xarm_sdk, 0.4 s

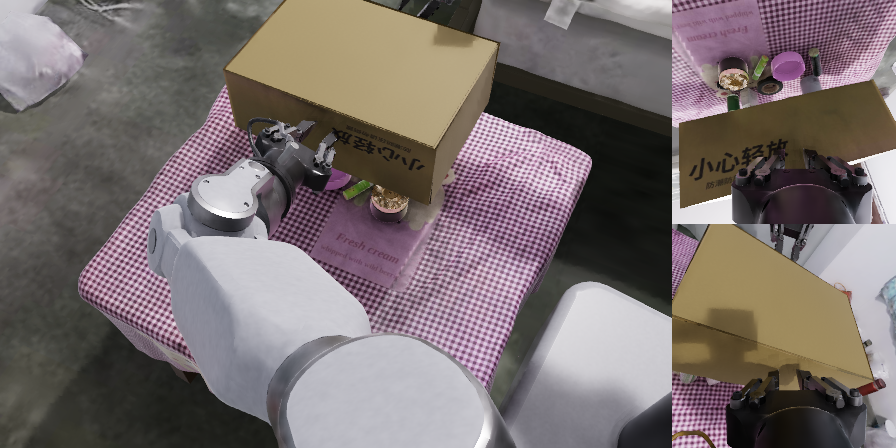R 592 -209 199, 33 69 -65, 87 5 49, 22. L 581 13 202, 16 -86 -48, 98 7 19, 22. Camera 284 457 869, 27 -43 -86, -85 -53 0
right.set_servo_cartesian([592.2, -209.3, 199.3, 142.9, -35.4, 117.2])
right.set_gripper_position(210)
left.set_servo_cartesian([580.8, 12.7, 201.7, 158.5, 59.2, 75.6])
left.set_gripper_position(215)

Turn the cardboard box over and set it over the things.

right.set_servo_cartesian([588.0, -201.2, 140.1, 139.6, -34.9, 120.3])
right.set_gripper_position(215)
left.set_servo_cartesian([577.1, 10.6, 140.5, 153.8, 58.1, 71.6])
left.set_gripper_position(216)
